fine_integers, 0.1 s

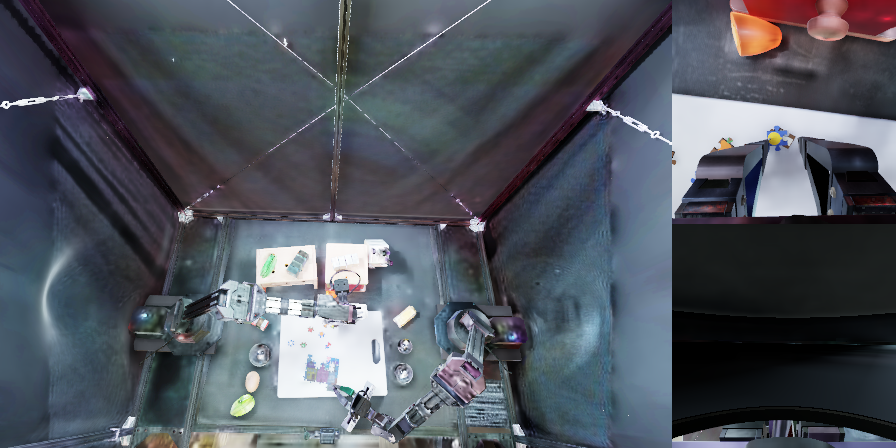R -189 -23 20, 53 78 -34, -83 56 -1, 0. L 33 -42 34, 15 0 -99, 16 -99 2, 23. Camera -205 19 1252, 44 -2 -90, 2 -100 4
-18872,-2338,2024,-9353,17408,6405,0,3307,-4202,3428,31138,2583,2301,2265

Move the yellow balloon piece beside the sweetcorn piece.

-18770,-2532,1615,-9383,17514,6307,0,3605,-3947,3209,31170,2674,2331,2321
